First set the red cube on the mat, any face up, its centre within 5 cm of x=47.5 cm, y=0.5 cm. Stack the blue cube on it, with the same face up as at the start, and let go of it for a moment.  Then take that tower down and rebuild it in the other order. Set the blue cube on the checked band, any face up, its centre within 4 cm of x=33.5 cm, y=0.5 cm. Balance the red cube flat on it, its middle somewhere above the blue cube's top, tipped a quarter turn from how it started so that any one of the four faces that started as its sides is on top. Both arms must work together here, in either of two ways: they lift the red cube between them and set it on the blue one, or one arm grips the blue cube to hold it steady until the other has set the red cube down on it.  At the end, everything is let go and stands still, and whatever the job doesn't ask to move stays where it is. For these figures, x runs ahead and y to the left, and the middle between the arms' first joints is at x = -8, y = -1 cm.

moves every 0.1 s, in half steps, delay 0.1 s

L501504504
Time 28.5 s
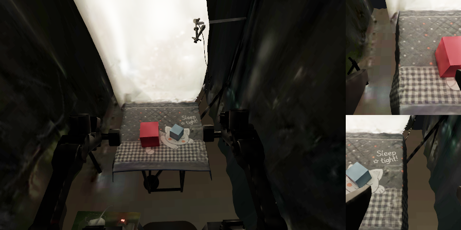C549 R553652363497562578600499505085 L428655358498565576600501503087

L506512516500506500500
L514526530501510501500
L521538543503514503500
L526554552503518503500
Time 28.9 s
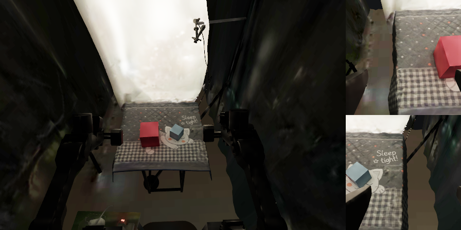C549 R553652363497562578600499505085 L430659362501565576600501498086

L530564557504522502500
L536576560506526503500
L540584556506528503500
L542588549507530505500
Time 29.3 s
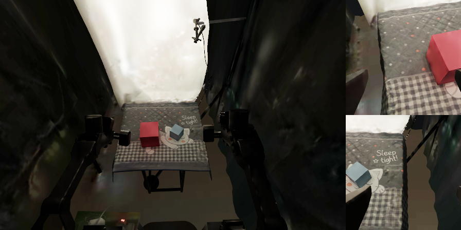C549 R553652363497562578600499505085 L436673373512563577598503483086

L544592539507530505500
L543592529508530503500
L546590518508530503500
L543586509508528503500
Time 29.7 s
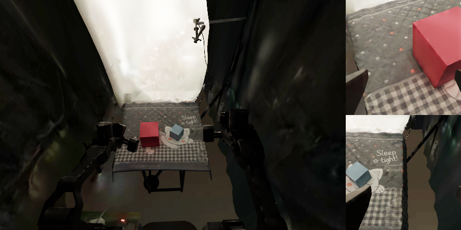C549 R553652363497562578600499505085 L445691380526560576592507463086

L538580500510524505500
L533570492508522503500
L529558490507520502500
L525544488507518502500
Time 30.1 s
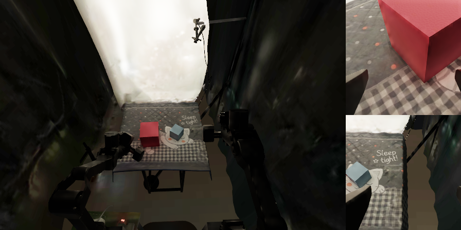C549 R553652363497562578600499505085 L452707379538556574585511448086

L517534489504512502500
L512520492503508500500
L506506497
hold
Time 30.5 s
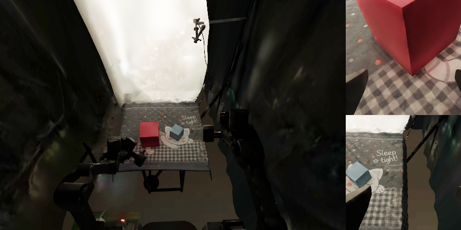C549 R553652363497562578600499505085 L455712377543554572580513442086

hold
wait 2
R494504508500496500500
R480514529497488497500
R461528555495476494500
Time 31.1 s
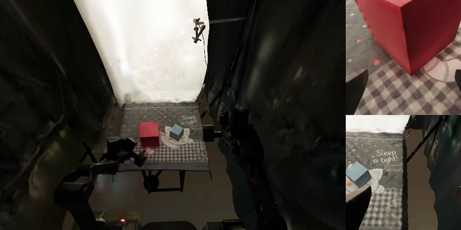C549 R552653365496563578600499506085 L456712377544554572580513442086

R439546578492464494500
R422564593490456493500
R408584598492448491500
R400598595493446493500
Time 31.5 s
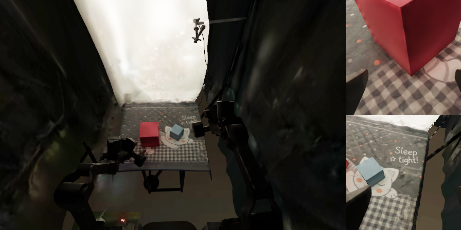C549 R539664380479568570595496532085 L456712377544554572580513442086

R394608586495444494500
R398614572496446496500
R406614554497452497500
R421602538500460497500
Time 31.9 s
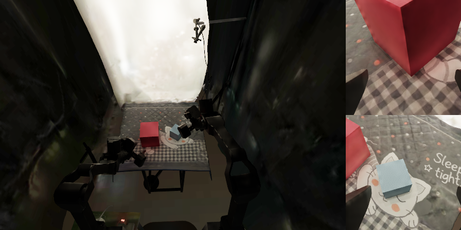C549 R519687396458572555576495565085 L456712377544554572580513442086

R438580524500470500500
R464550514500480500500
R487520507500492500500
hold
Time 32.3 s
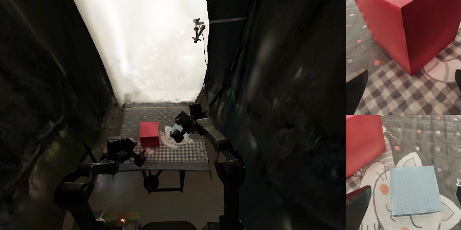C549 R508702400448572546562495578085 L456712377544554572580513442086

R499496501
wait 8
R500510503 L505504509500498500480
R498522504 L515506519500500500480
R497528506 L517506525500500500492
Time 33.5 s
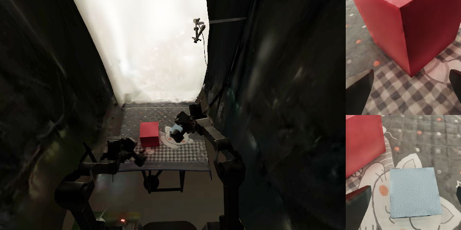C549 R508702400448572546562495578085 L456713378544554572580513442066

R498530504501500499500 L514506525500498500509
R498528507 L516506523
R498528507 L514508525
R498524504 L513504520
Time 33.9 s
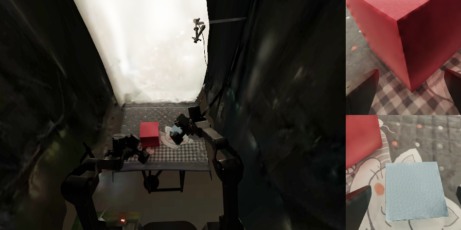C549 R507708401448572547562494578085 L460714383543554572580514442065

R496522504 L511504512
R494528505 L509500510
R493530507 L509500510
R494532505 L511500509
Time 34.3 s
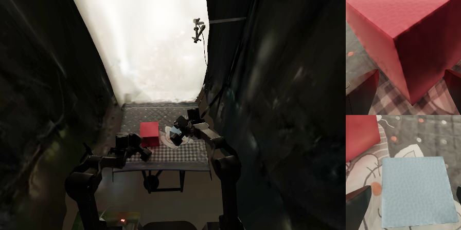C549 R506713402448572547562494578085 L462715386543554572580514442065

R495528507 L508500509
R494518503499500499460 L514502512
R499508501499500499460 L521500516
R500502500500500500474 L523500519
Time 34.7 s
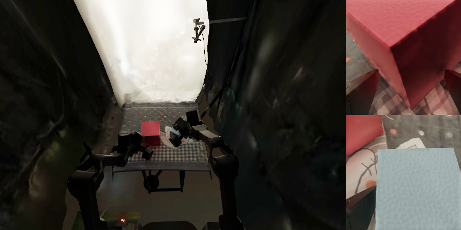C549 R506717403449572546562494578064 L464715388543554572580514442065

R500500500500500500490 L522500521
R500504500500500500491 L516498515
R499488501500500500491 L514502512
R501478499 L515500513
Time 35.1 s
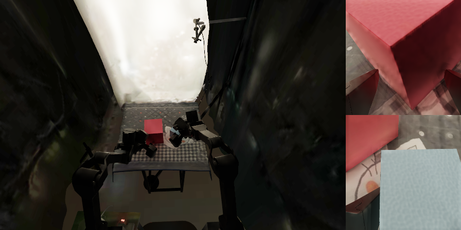C549 R505717403449572547562493578055 L468715391543554572580514442065

R500470500 L512500510
R500470500 L508500506
R501470501 L507502505
R503470500 L507504505
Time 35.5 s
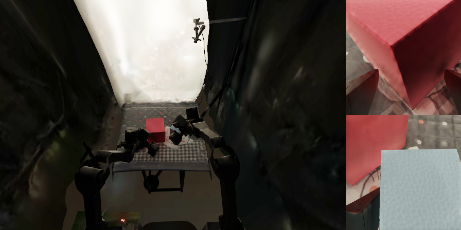C549 R505711403449572546562494578055 L470715393543554572580514442065

R501470499 L505500506
R501470499 L507498505
R501474499 L504500504
R501472501 L507500505
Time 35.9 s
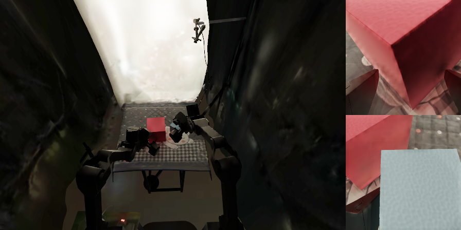C549 R506706403449572546562494578055 L471715394543554572580514442065

R500470500 L507500505
R500470500 L504500504
R500470500 L504500504
R500470500 L505500506
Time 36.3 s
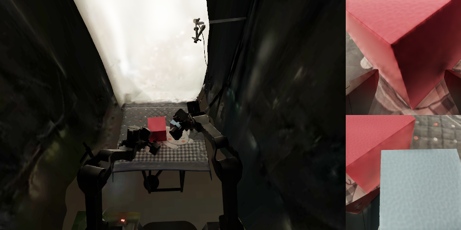C549 R506700403449572546562494578055 L472715395543554572580514442065

R500470500 L505502506
R500472500 L504502504
R500478500 L503502503
R496478501 L510500507
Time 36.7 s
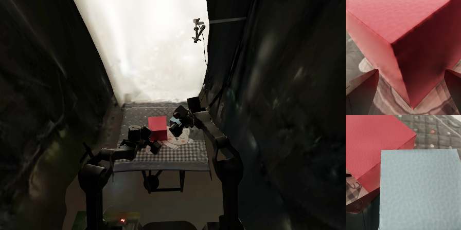C549 R506694404449572546562494578055 L473716396543554572580514442065

R493474501 L519498515
R494470503 L522500518
R494470503 L522502518
R494474503 L518500516
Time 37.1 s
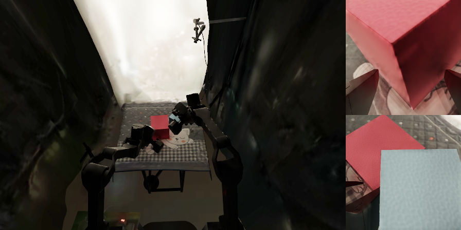C549 R505689404449572546562493578055 L477716399543554572580514442065

R494484503 L503494503
R491494502 L491486490
R493498504 L482486484
R494496503 L484486485
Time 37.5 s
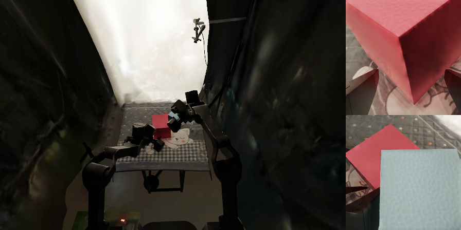C549 R503686405449572547562493578055 L477714399543554572580514442065

R496498501 L485490487499502501521
R496500501 L486490491500502500521
R493500501 L486490491500500500510
R496500501 L486492491
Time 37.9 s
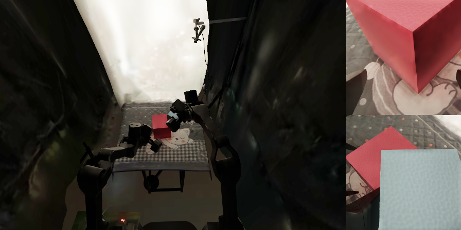C549 R502685405449572547562493578055 L473712397543555572580514442087

L490490493
R499498501 L492492494
R497500500 L490494495
L492496494
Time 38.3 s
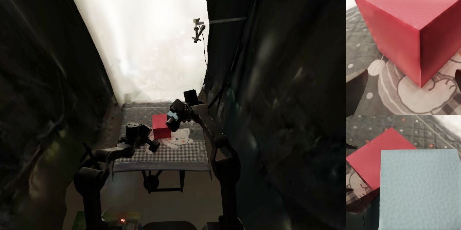C549 R502685405449572547562493578055 L471710396543555572580514442086

R497500500 L493494495
L493494495
R497500500 L493496495
L493496495
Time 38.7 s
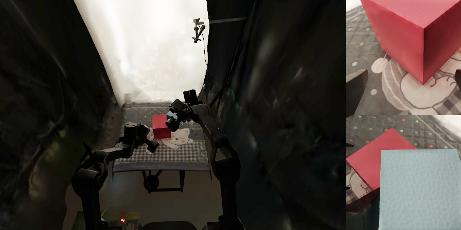C549 R502685405449572547562493578055 L470709395543555572580513442086

R499500501 L495496494
L493496495
R497502500 L493494495
L492496494
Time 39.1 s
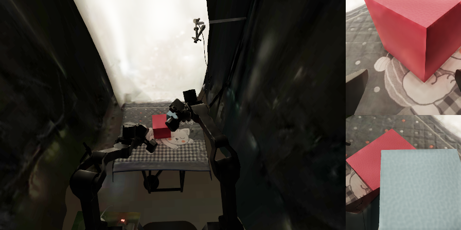C549 R501685405449572547562493578055 L468708394543555572580513442086

R497500500 L493494495
L492496497
L497498497
L499500499
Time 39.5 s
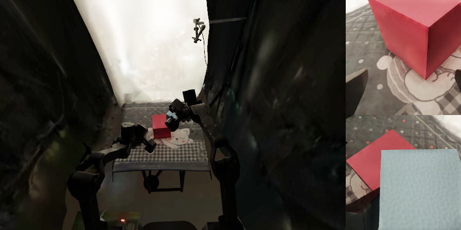C549 R501685405449572547562493578055 L467707393543554572580513442086

hold
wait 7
R490500504 L490500504503498497500
R479500506 L478498509506496495500
R471502507 L470502511505494493500
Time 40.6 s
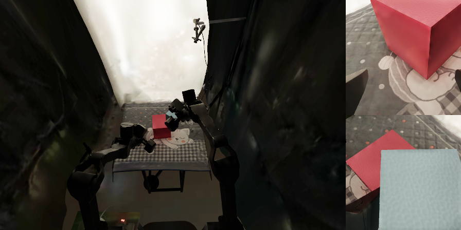C549 R500685406449572546562493578055 L466707394543553573581514443086

R473502509 L471506510505494493500
R473500509 L473506512505494493500
R473498509 L473504512505494493500
R473500509 L471504510505494493500
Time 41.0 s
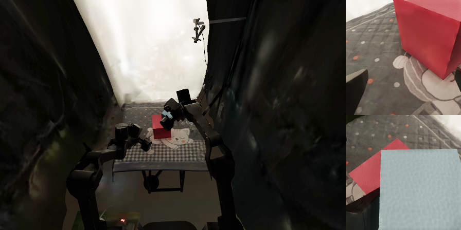C549 R494686407449572546562493578055 L460707396542548577584512447086

R476502506 L474502507505494493500
R480504505 L477506510503494494500
R481506506 L481506512503494494500
R483508505 L478504512506494495500
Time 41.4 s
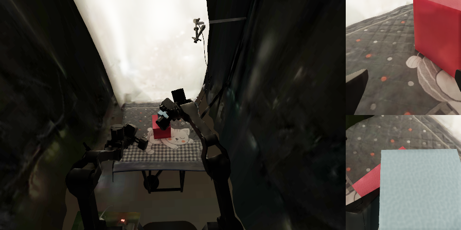C549 R489686408449572546562493578055 L455707398541544580586510451086

R484506504 L481504509506496495500
R484504504 L483504508503496494500
R487508504 L486504508502496496500
R486504502 L488504508502496496500
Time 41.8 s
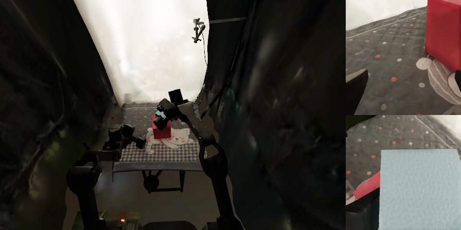C549 R486688409449573546562493578055 L452707400540539583588509454086

R490502504 L490502507
R490500504 L488500508503498497500
R491504502 L490502507503498497500
R493504501 L490504504502496496500
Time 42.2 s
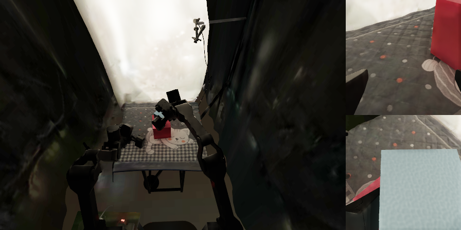C549 R485689410449573546562493578055 L450707402539538584589507455086

R493502501 L490504504
R494502503 L491504502502498496500
R493504501 L496502504
R496506501 L496502504506494495500
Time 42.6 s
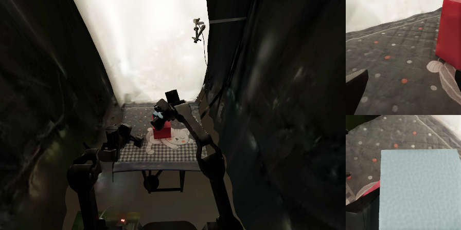C549 R483689410449573546562493578055 L448708403539535585590506457086

R499506501 L493504504509490489500
R500508500 L493502504511488485500
R500510500 L494504503509490486500
R501508501 L493502504512486484500
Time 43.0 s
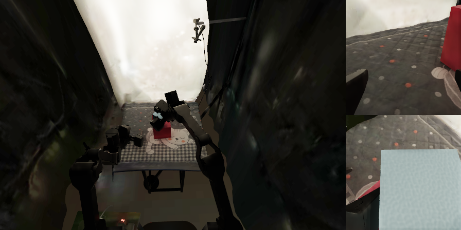C549 R483691410449573546562493578055 L447708404535526590593502463086

R500506500 L493502504516482479500
R501506501 L494502503513486485500
R500502500500500500532 L496502501505492493500
R500500500500500500532
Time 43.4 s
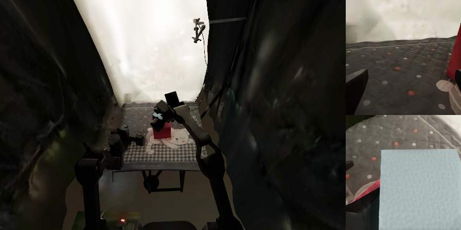C549 R483692410449572547562493578059 L446707404529515595596495472086

R500500500500500500523
hold
hold
hold
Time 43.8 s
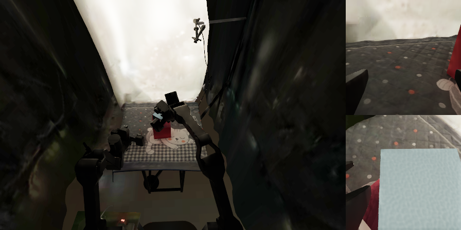C549 R483692410449572547562493578086 L446708404528515595596495472086

hold
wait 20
R500500500500500500460
R500500500500500500460
R500500500500500500473
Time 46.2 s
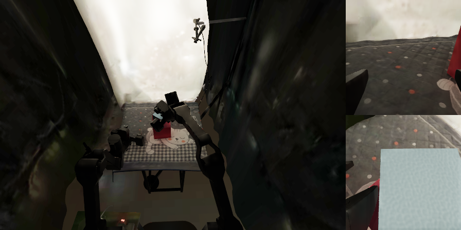C549 R483692410449573546562493578064 L446708404528515595596495472086

R500500500500500500490
R500500500500500500491
R500500500500500500491
R501490499
R500476494
R500460462
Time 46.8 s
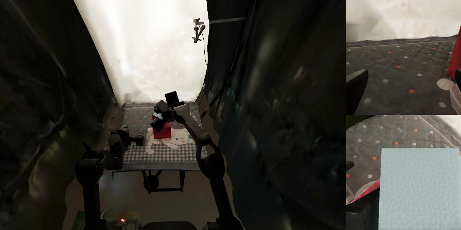C549 R483691410449573546562493578055 L446708404528515595596495472086

R502446431
R502444414
R504444415
R504446415
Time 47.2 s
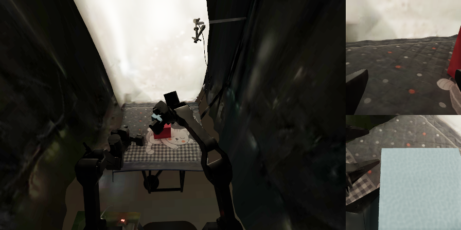C549 R483680397449573546561493579055 L446708404528515595596495472086

R505444417
R504466451
R501490483
hold
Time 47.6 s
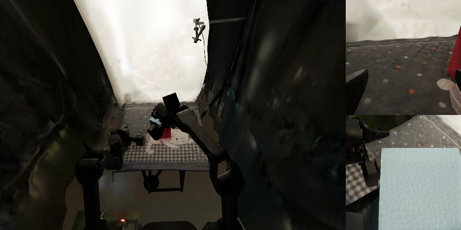C549 R483671384449572547561493579055 L446708404528515595596495472086

hold
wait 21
R499506501
R497528503
R492556500
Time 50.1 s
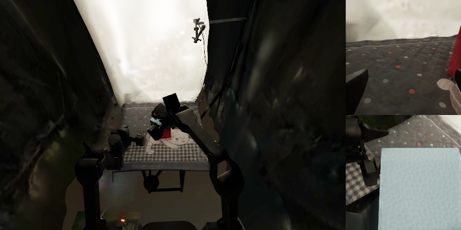C549 R484672384449572547562493578055 L446708404528515595596495472086

R490582495
R492596491
R495604483
R501608475
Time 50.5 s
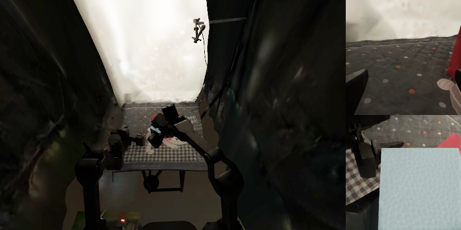C549 R482689383449572547562493578055 L446708404528515595596495472086

R506606465
R510594461
R510580461
R511558468
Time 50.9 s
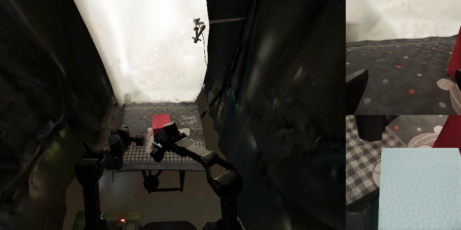C549 R484709375449573547562493578055 L446708404528515595596495472086

R507532480
R502512490
hold
hold
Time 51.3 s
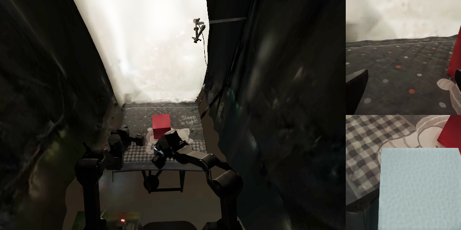C549 R485715372449572547562492578055 L446708404528515595596495472086

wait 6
R500512500
R500526500
R501526499
R500516500
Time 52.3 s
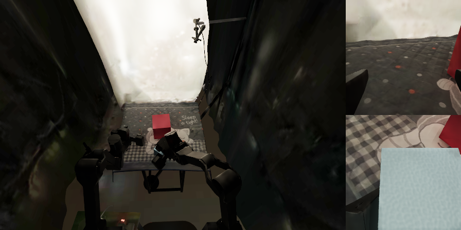C549 R485717372449572547562492578055 L446708404528515595596495472086

R501506501500500500532
R500502500500500500532
R502496496500500500523
R503486497
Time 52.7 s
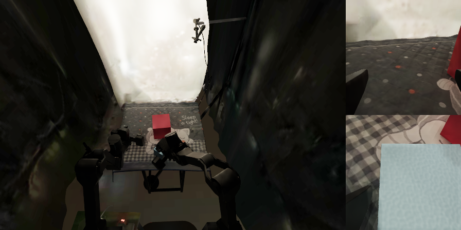C549 R485718372449572547562492578086 L446708404528515595596495472086

R512448489
R521418481
R549420485500502500500
R570436493500506500500
